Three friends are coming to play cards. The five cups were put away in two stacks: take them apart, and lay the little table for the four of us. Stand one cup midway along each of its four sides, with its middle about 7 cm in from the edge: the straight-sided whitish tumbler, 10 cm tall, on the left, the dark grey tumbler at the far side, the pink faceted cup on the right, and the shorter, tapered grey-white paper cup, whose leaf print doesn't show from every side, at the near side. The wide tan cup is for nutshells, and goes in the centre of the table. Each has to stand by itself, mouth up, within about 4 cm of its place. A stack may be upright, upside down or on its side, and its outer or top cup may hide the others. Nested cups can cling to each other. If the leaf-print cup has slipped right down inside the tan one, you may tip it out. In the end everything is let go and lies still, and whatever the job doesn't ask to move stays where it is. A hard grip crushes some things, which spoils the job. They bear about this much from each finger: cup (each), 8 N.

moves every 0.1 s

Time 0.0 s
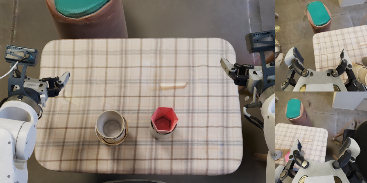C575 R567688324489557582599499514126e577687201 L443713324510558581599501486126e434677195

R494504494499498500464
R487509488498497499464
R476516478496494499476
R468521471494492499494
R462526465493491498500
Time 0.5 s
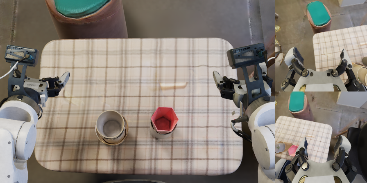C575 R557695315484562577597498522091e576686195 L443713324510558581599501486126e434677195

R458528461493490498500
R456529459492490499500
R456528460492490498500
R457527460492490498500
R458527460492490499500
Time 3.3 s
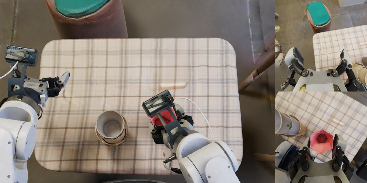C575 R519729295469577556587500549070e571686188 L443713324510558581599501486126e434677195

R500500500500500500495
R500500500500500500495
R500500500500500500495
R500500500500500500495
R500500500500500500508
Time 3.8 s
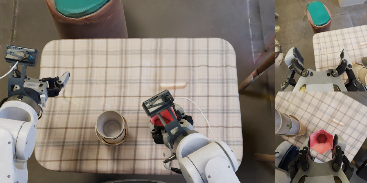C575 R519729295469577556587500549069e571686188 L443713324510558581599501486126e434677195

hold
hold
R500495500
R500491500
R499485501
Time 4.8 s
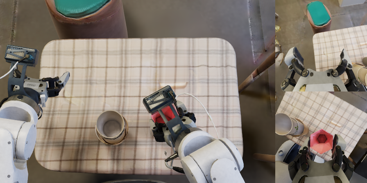C575 R519720295469577556588500548069e570686189 L443713324510558581599501486126e434677194

hold
hold
R499488500 L510498497499503500473
R499477500 L521496494499505501473
R508462507 L540492488498509501483
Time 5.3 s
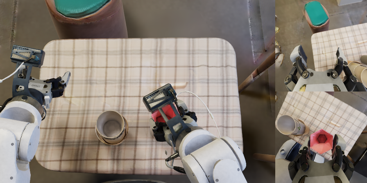C575 R519715294469578555587501549069e570686190 L449712323513559580598502482101e435677194

R518454512 L552490483497512501500
R539475524 L562487481497515502500
R553502532 L565487481496516502500
R564523532500501498500 L568490479496517501500
R562527531e533496513 L567492478497518502500
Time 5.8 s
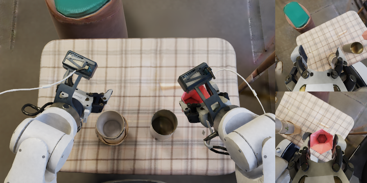C575 R540711305467577555586501550069e576687198 L479707312531565569590504456100e437677194

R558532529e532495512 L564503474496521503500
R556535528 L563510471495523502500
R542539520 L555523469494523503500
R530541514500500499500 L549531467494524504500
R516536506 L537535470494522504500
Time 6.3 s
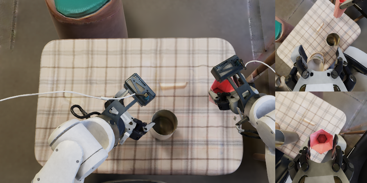C575 R560729316468576556586500550069e586685202 L507717296551573546565502424100e437678198

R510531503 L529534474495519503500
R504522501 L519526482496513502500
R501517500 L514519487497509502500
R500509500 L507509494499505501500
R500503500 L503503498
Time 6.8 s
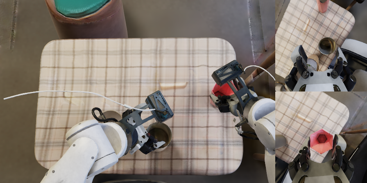C575 R562738316468577555587500550069e587685203 L514727288555577532550500413100e436678202

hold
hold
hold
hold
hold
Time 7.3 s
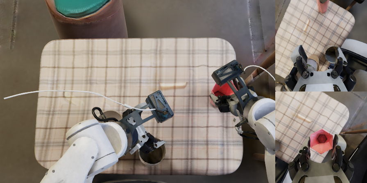C575 R562738316468577555587500550069e587685203 L514726289556577532550500413100e436678203

hold
R500500500500500500517 L499500497500505501500
R500500500500500500517 L497500494500509502500
R502496497500500500511 L494499492500515505500
R504491494 L493498489500521506500
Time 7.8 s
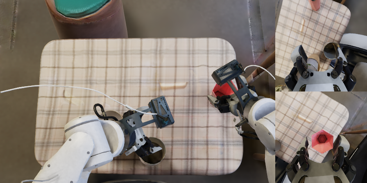C575 R562737316468577556586500550085e587685202 L513726285557579521533501406100e433678207

R507486488 L492497489500525506500
R509483485 L490499488500527507500e472491538
R511480483 L490498489500527508500e470487543
R512478483 L488499488501527509500
R511482486 L492498490501524507500
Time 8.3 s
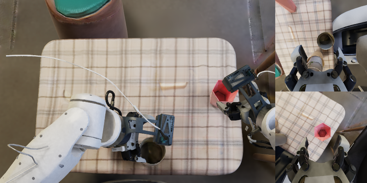C575 R566727309468577556586500550085e590683196 L509725277552585493485501401100e423673224

R508487489 L493499491500520506500e478478542
R505494493 L493500495501515505500e478477539
R502498497 L493501497501511504500
R501501498 L497501498500506502500
R501501498
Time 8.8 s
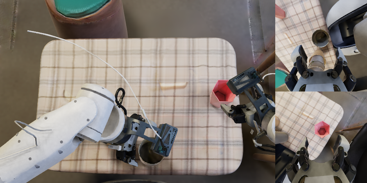C575 R567724307468577556586500550085e591682193 L507725275544588484466500406100e417666237

R501501498
hold
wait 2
L506510498500500500495
L512520497500500500495
L516526492499500500495
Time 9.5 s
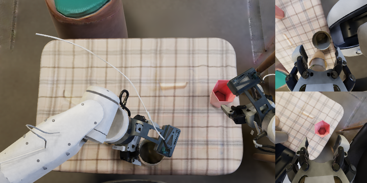C575 R567725306468577556586500550085e591682193 L510730275544588484465501406095e419667238

L516528492499500500495e509500508
L513523493499500500495e504495513
L506518497500501501495
L504509499500500501495
L502502499500500500495e500498504
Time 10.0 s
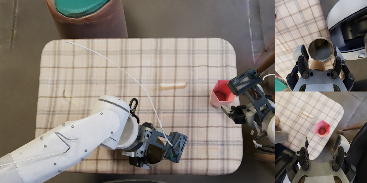C575 R567725306468577555586500550085e591682193 L514739272544588483465500406087e422667240

L501499500500500500495e498497504
L500500501501500500495
L501500501501500500495
L501500499500500500495
L500500499500500500495
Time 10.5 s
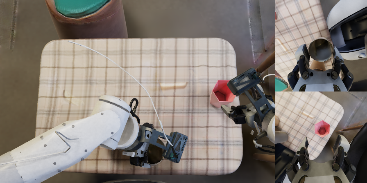C575 R567725306468577555586500550085e591682193 L514738272544588484465500406079e422666241

L500500500500500500495
L500500500500500500495
L500500500500500500495
L500500500500500500495
L500500500500500500508
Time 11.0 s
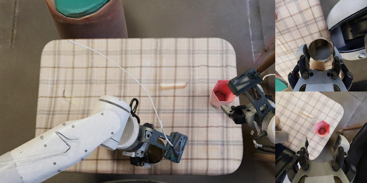C575 R567725306468577555586500550085e591682193 L514738272544588484465500406078e422666241

hold
hold
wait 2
L500495500
L500490500
L500483502e490487514
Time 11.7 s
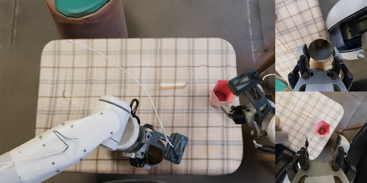C575 R567725306468577555586500550085e591682193 L514736271544588483466499406078e421665241

L500479503e488483518
L498481504
L500483501
L500490501
L500495502e497493507
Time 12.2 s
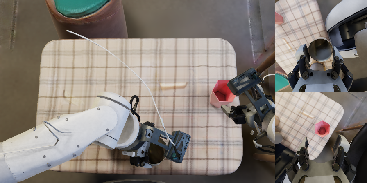C575 R567725306468577555586500550085e591682193 L514729271544588483465500406078e418661246

L500498503e497494507
L500499502
hold
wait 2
L499499511500495500500
L497500521500491500500
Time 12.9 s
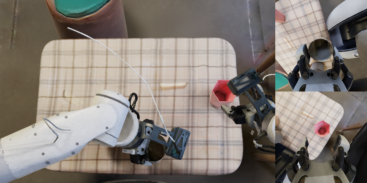C575 R567725306468577555586500550085e591682193 L514729274545588485469500405078e418659248

L494500539500484500500
L494500550500478500500e503495508
L492500561501473500500e506497508
L491500563501472500500
L490500564500471500500
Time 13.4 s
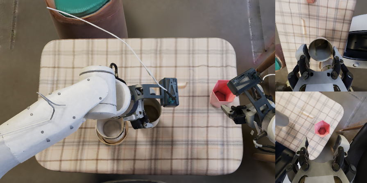C575 R567725306468577555586500550085e591682193 L511729301547588506513500401078e421659251

L491499563500472500500
L491499563500472500500
L491499563500471500500
L491500562500472500500
L491500560500473500500
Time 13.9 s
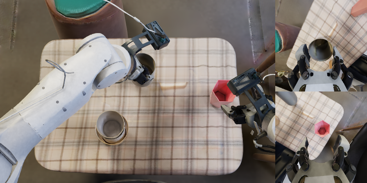C575 R567725306468577555586500550085e591682193 L507730333538588528560500420078e434658256

L492503552500478500500e537492515
L493506543500482500500e538490514
L496513525499488500500
L497519513499494501500
L498518505
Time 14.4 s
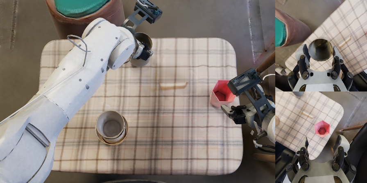C575 R567725306468577555586500550085e591682193 L505735348530588536576500435078e449654261

L498515502
L499507501
L499502500
hold
hold
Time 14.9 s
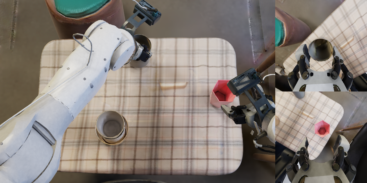C575 R567725306468577555586500550085e591682192 L505738348530589535577500436078e451653262

R491500497502498502527 L500499500501500500522
R481501494504496505527 L500499500501500500522
R465503488506492508517 L497494496500500500515
R454504483508490511500 L494488493
R445507479510488513500 L493476490
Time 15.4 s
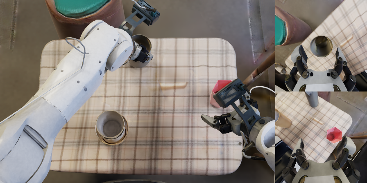C575 R552724303452564560579503561112e589682187 L503734347529589536577501436099e445655260

R442510477510487513500 L492468487
R440514475510486514500 L488465475501508498500
R441516476510486514500 L484466463501515498500
R442520476509487513500 L480476452501523498500
R442521477509487513500 L481484446501529498500
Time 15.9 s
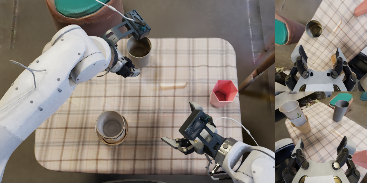C575 R523731292426537556562504579112e585682185 L495720330540588527557499418099e422658252

R443523478510487513500e500507523 L478489443501530499500
R445525479510487513500e497509531 L479489443501530498500e458495473
R454525482508489510500 L480489443501531498500e463491475
R460521486506491508500 L480489444501530498500
R470515491505493506500 L482490451501526499500
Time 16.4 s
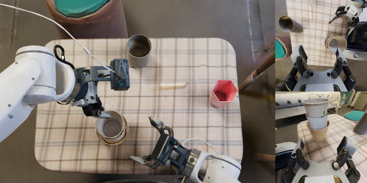C575 R499741284411512545545501589112e581686197 L484715302550586502505500400099e402653241

R479511494503495504500 L484492455500523499500
R490505498501498502500 L489493466500517499500e478480494
R496502500 L491496476500511499500e482479499
L495498487500506500500
L498499495
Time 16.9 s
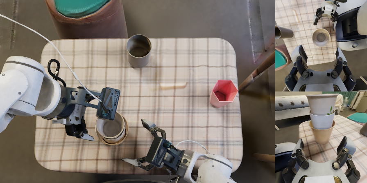C575 R496743283410510542542501591112e579687201 L479713289551586491483500401099e394646239

R498498500 L501499498
R498498500
hold
hold
hold
